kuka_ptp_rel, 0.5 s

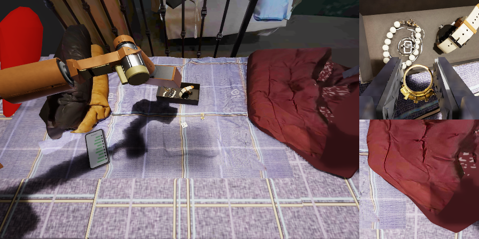R joints 158 -68 -64 -115 15 127 -4, 428 -460 327, 28 0 -96, 2 -100 1, 84. L joints 2 84 -31 -62 -23 62 -53, 558 53 122, 36 -25 -90, -27 -95 15, 18. Camera 170 2 586, 45 0 -89, 0 -100 0

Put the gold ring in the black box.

L: PTP_REL {A1 -1.27, A2 3.45, A3 0.29, A4 12.00, A5 0.52, A6 -9.15, A7 -1.14}
L: GRIP(17.0)
